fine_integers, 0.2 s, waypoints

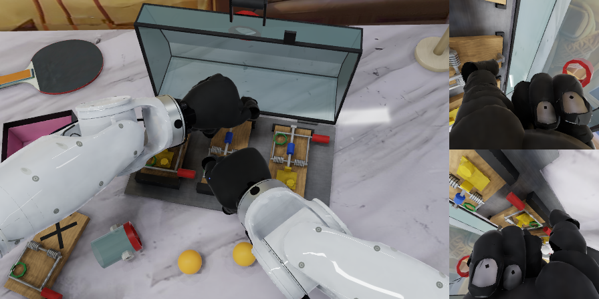R 432 12 64, 12 12 -99, -99 -9 -13, 46, tips -64 -103 192, -53 -160 205, -50 -116 104, -25 -109 113, -14 -107 107. L 571 20 86, 40 -20 -89, 50 -77 39, 44, tips -29 109 212, -14 156 214, -23 116 122, -2 109 119, 11 106 111. Camera 158 -5 698, 47 4 -88, 2 -100 -4
43239,1172,6429,-21956,19997,-66,4550,-6415,-10294,19198,-5292,-16025,20532,-4968,-11571,10369,-2536,-10853,11282,-1409,-10652,10745,57121,2032,8634,26453,8597,4701,4449,-2942,10893,21217,-1415,15605,21371,-2330,11619,12161,-242,10943,11922,1118,10609,11136

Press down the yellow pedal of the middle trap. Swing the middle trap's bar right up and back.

43760,744,6665,-21818,20103,-201,4910,-6392,-10316,19195,-5269,-15991,20522,-4976,-11580,10363,-2543,-10859,11271,-1409,-10652,10745,57625,2040,8718,26474,8125,5278,4356,-2942,10890,21218,-1415,15606,21372,-2330,11620,12161,-244,10944,11920,1122,10605,11142
